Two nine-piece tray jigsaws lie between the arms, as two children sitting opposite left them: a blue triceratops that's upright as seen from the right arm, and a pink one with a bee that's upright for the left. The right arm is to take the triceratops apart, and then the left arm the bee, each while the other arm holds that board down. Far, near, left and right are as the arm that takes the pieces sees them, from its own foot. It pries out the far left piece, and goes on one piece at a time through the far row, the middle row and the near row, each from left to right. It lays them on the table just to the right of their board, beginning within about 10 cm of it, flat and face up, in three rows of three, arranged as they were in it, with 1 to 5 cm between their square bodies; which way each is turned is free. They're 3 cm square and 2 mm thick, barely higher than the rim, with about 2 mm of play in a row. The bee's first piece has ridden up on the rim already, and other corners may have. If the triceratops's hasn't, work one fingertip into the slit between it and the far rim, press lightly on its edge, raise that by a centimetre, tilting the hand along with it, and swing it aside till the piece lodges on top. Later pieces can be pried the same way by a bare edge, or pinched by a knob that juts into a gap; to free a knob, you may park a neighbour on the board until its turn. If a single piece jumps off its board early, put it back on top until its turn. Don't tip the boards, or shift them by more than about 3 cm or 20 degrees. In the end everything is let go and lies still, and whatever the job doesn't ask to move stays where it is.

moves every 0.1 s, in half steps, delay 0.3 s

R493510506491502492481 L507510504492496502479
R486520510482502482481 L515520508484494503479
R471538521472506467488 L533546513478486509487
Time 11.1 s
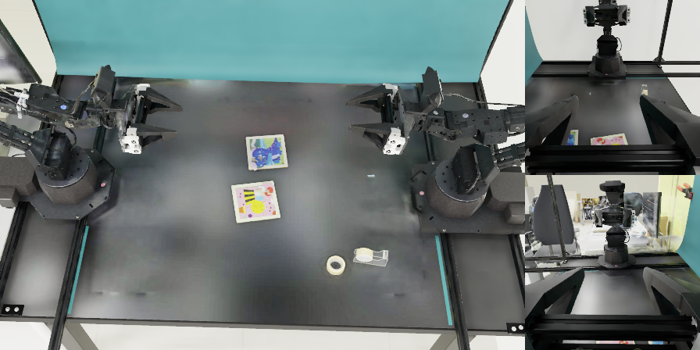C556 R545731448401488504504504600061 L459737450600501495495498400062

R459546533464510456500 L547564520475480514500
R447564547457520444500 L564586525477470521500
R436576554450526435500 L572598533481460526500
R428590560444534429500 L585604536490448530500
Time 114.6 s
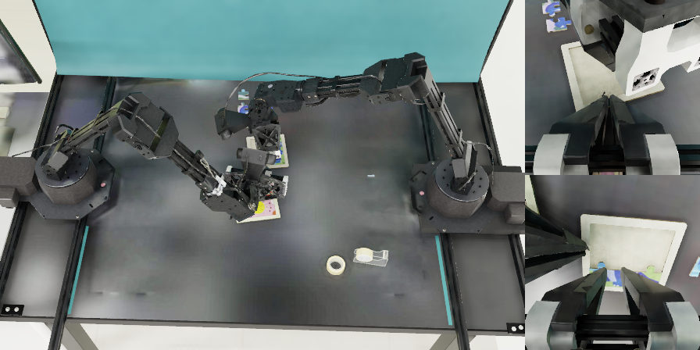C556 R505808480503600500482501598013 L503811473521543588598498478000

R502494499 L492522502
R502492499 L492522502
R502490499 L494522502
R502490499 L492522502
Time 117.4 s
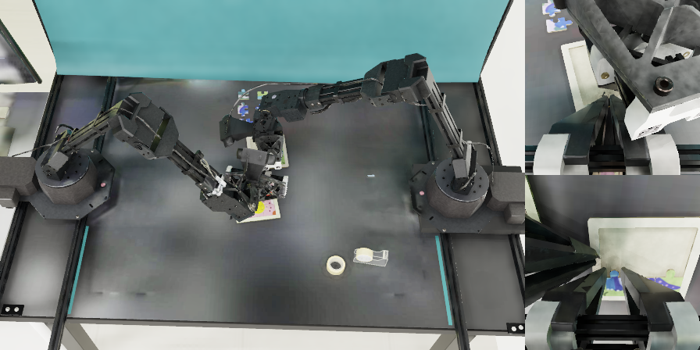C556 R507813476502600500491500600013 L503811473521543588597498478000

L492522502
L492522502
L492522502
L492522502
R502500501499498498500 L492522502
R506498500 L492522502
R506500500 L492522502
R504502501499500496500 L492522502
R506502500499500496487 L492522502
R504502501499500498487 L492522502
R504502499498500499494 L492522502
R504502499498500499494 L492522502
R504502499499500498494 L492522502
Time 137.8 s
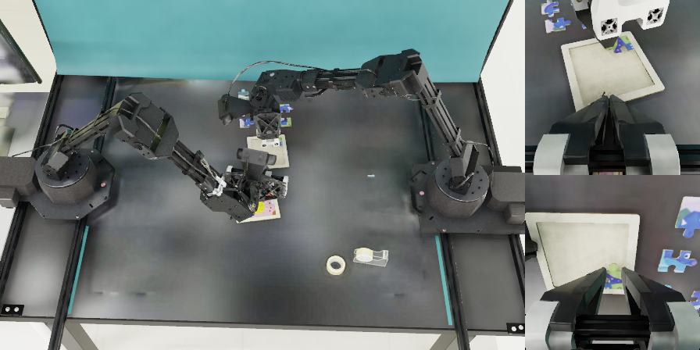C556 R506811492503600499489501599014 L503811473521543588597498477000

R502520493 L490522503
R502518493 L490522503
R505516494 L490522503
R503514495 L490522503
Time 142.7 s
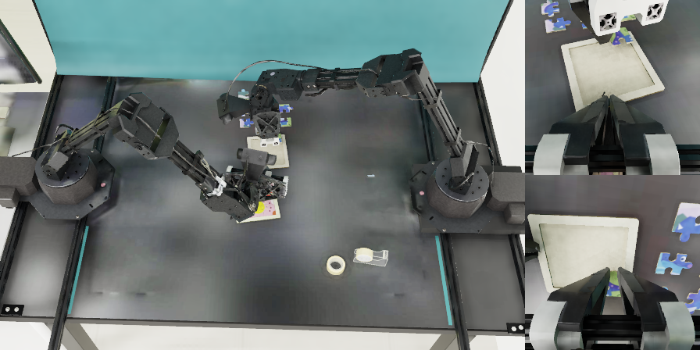C556 R505809492500600500484500599006 L503811473521543588597498477000

R539490612502406499495 L490522503497498505500
R542502623501402498495 L490522503497498505500
R542518617499402496495 L490522503
R542536609498404494495 L490522503497498505500
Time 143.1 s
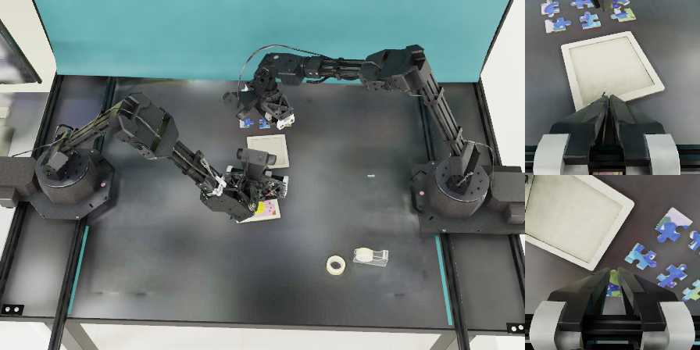C556 R507805500502600499443502582006 L503811473521543588597498477000

R533546580498412494495 L490522503497498505500
R524550555498420494495 L490522503
R519552522496452495495 L490522503
R513552502497480497495 L490522503497498505500
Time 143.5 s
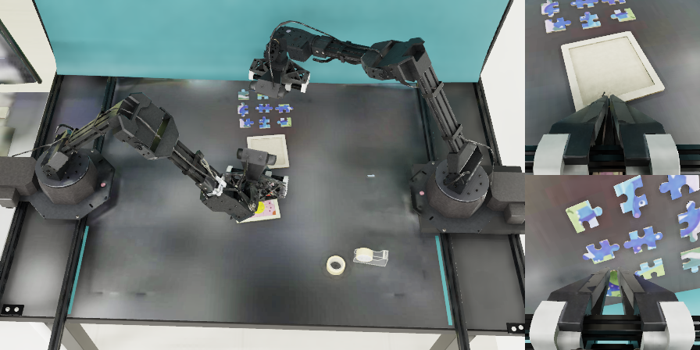C556 R514803524500600501403500524006 L503811473521543588597498477000

R510548493497496497495 L490522503
R509548489496498495495 L490522503497498505500
R511540488494500493495 L490522503
R511534488494500493495 L490522503497498505500
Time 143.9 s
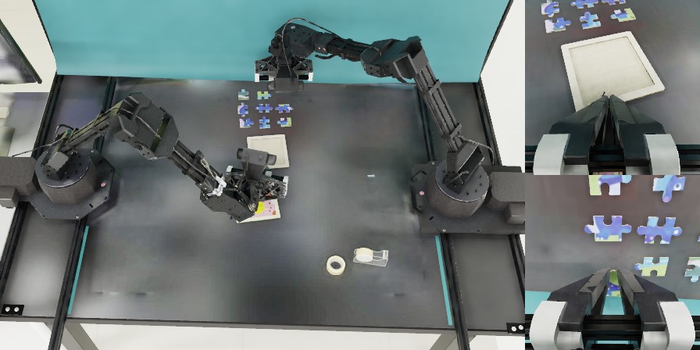C556 R516807530499600501400499497006 L503811473521543588597498477000

R511532488494500493495 L490522503
R512532490494500493495 L490522503
R512532490494500493495 L490522503497498505500
R512530490496500493495 L490522503
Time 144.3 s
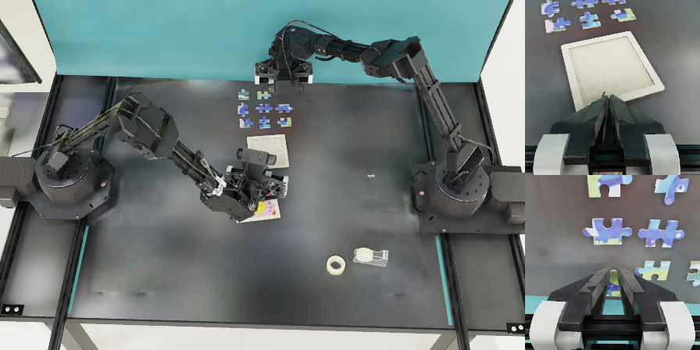C556 R516809530498600501400498497006 L503811473521543588597498477000

R508522491 L490522503497498505500
R505514494 L490522503497498505500
R503508497 L490522503
R501504498 L490522503497498505500
L490522503497498505500
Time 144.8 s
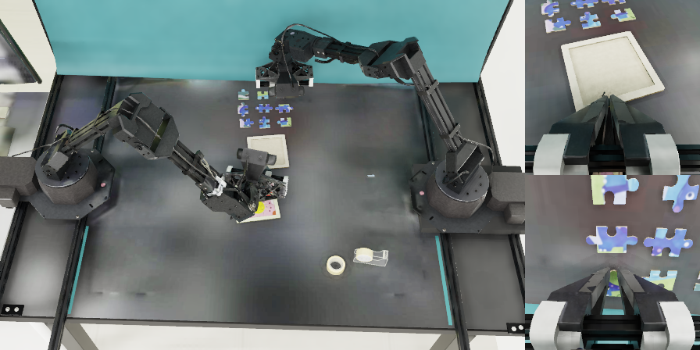C556 R517812529501600500400501497006 L503811473521543588597498477000

L490522503497498505500
L490522503497498505500
R500500500500500500514 L496514501
R500500500500500500508 L502504499
R495484504503500503505 L502498501
R491470505504500507500 L505494503
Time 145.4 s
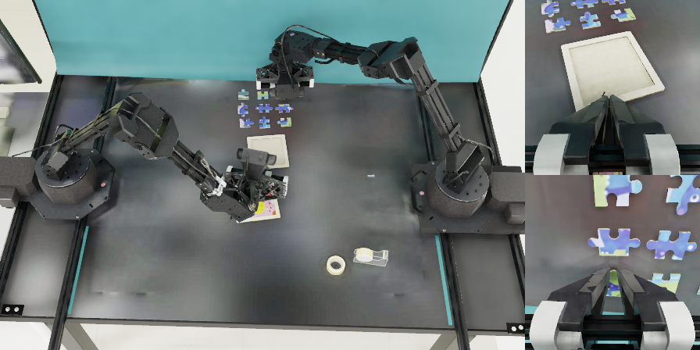C556 R517813529501600499400501497006 L503811473521543588597498477000

R490466501515504508486 L505484503
R489460497523510508486 L507476502
R485458484532514511500 L507464502
R481458470537512514500 L507456502
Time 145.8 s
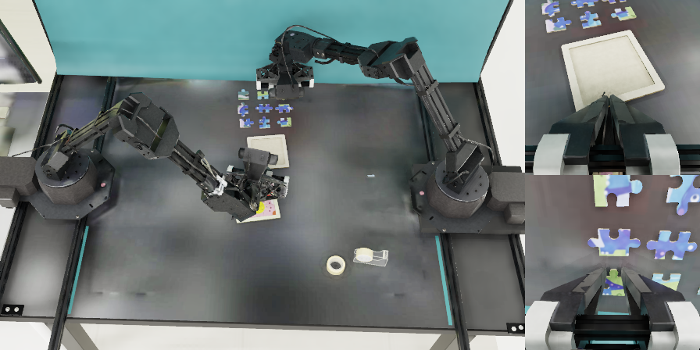C556 R518813529501600500400501497010 L503811473520544588597500478000

R478458459540510522500 L507448494499518498540
R478462452541508526500 L504448486499536502540
R476462447537504535500 L503450476496558507532
R475464441533500542500 L503450468493572512513
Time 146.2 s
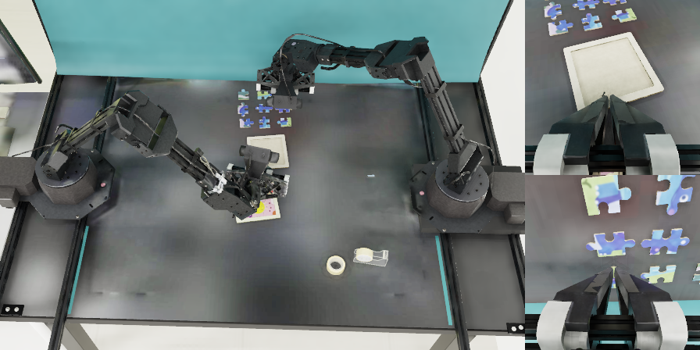C556 R517810526498598518400496507000 L503808472520545587597502477005

R473466435523496552500 L502452464491582513500
R473466429514494556500 L500454465490586515500
R473470422499492561500 L499460469490588517500
R472472417487488564500 L497462476490588517500
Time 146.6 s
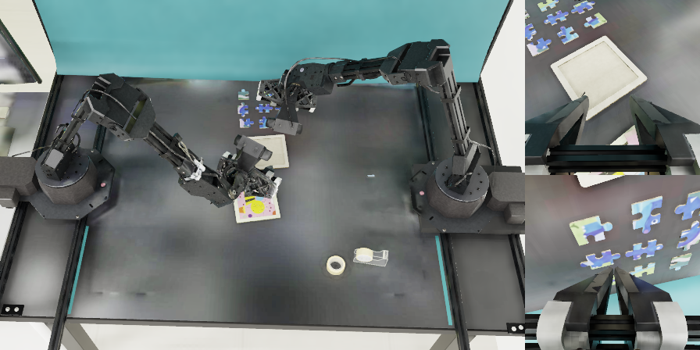C556 R514806516480590538404475510000 L503802468545550574583506445041

R471474415470488563500 L495470476495590520500
R473478420464488556500 L495472474498592521500
R481482443469490538500 L496482487502560514500
R483484442458484533500 L497484488507560517500
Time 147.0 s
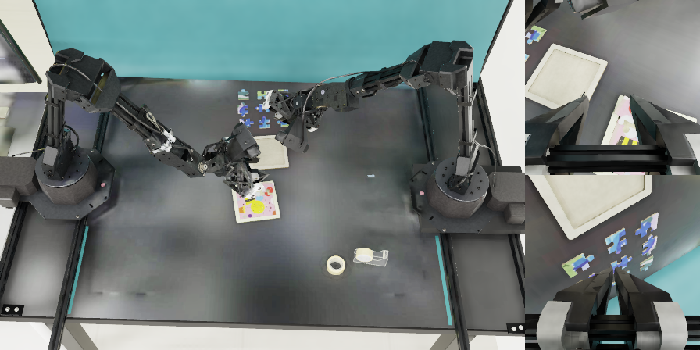C556 R510804504449578536419443510000 L503796460570561538542508410041

R482486432442482536500 L497486482511574524500
R482486422425478530500 L500482479517588529500
R482496418418476519500 L504478484522592531500
R482502422416470505500 L506482486529594535500
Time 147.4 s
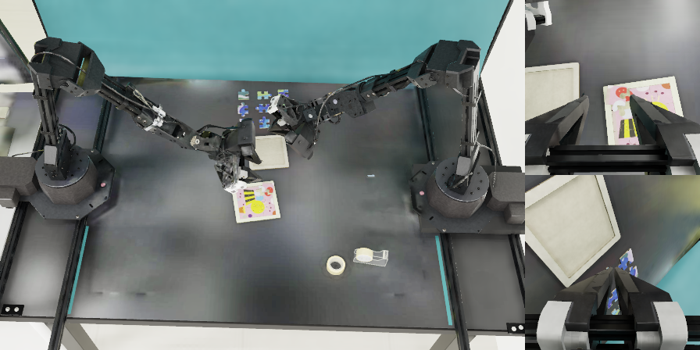C556 R506801492428568514435427523000 L501795456571570506497512401041

R477500428416466499500 L504492486534594538500
R479500435424460489500 L504502491539588541500
R482502439430456481500 L504506493541582542500
R483504447440454474500 L506508492541572540500
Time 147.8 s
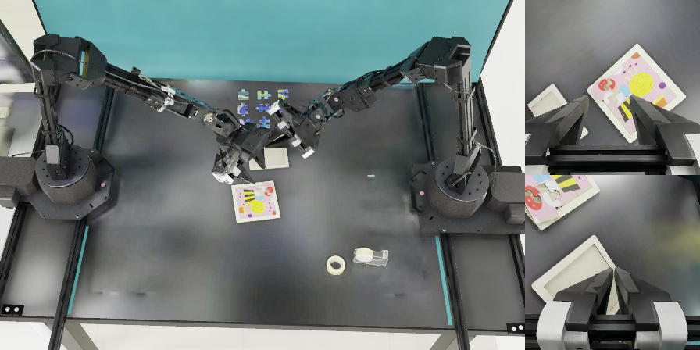C556 R503801477423557473438439549000 L500792451550585481441517421041

R484504453450452471500 L506510486538566539500
R486506458464454469500 L507512490533554534500
R486506458474454468500 L509514495530544531500
R489508468483460471500 L508508498518524518500
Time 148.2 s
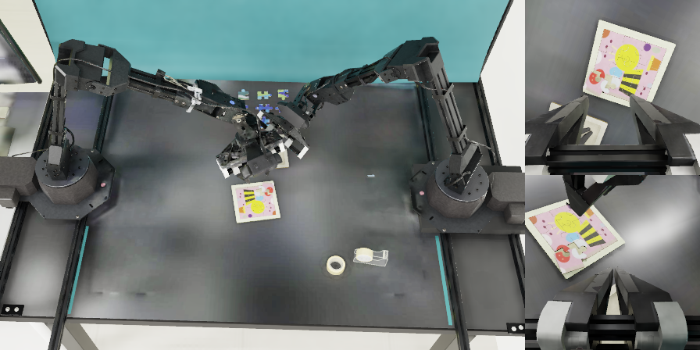C556 R500802467441546434419471552000 L499794450517598487408511463041

R491508476488466474500 L508500500508510506500
R495504489494480485500 L508494500
R494496495496490495500 L511494501
R496492499 L510494499
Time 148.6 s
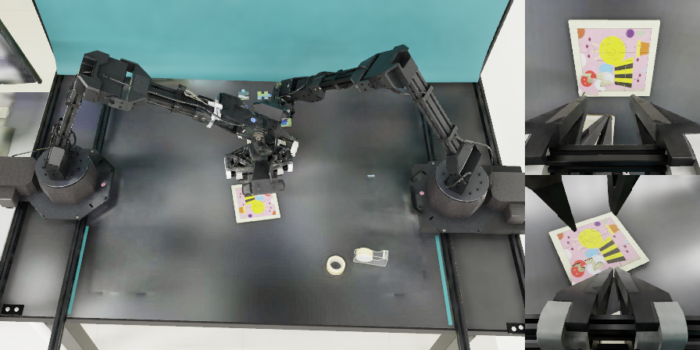C556 R498804461468543416406496533000 L499797449499600501401499486041

R495492497 L510496499
R495492497 L506498498
R494492500
R495492497
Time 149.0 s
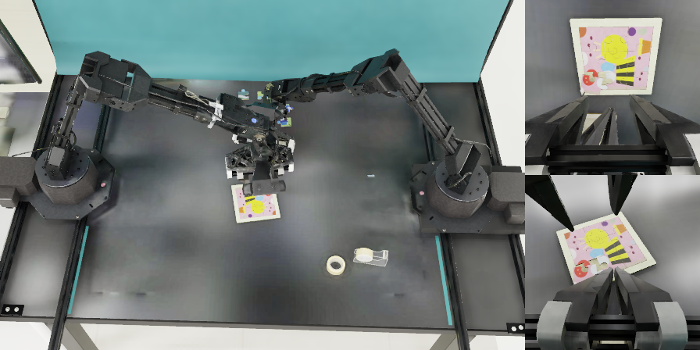C556 R498805460476543413404501527000 L500797449499600501401499486041

R497496497
hold
hold
hold
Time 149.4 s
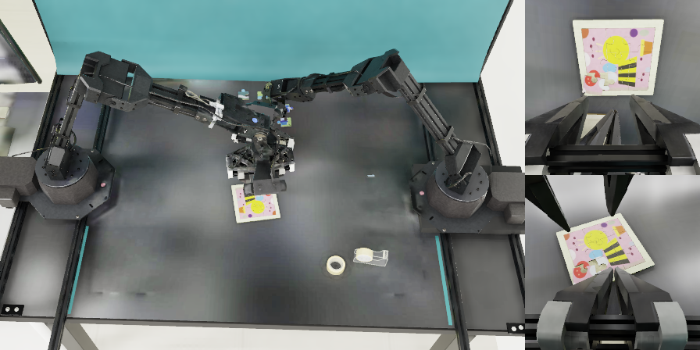C556 R497804460476543413404501527000 L500797449500600501401500487041

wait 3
R500502500 L507510502500508500495
R501504498 L514520506500514500495
R504512493 L524538512500524500500
R505516488 L533548513500530500500
